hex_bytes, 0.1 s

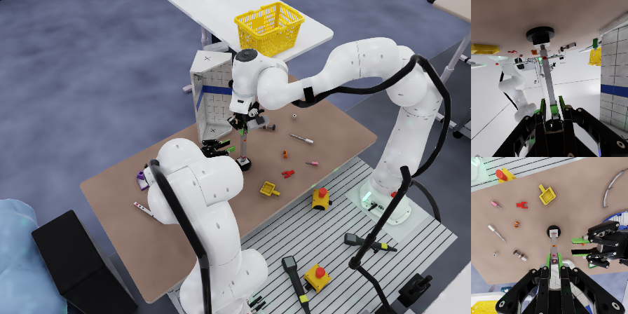R 30 953 902, 0 100 0, -86 0 -51, 19. L -25 1008 868, 85 6 53, -53 -1 85, 36. Camera 1171, 0 78 63, 100 0 0

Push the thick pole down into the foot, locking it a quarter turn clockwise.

7FA7FF811800800800FFF800800800800800800961
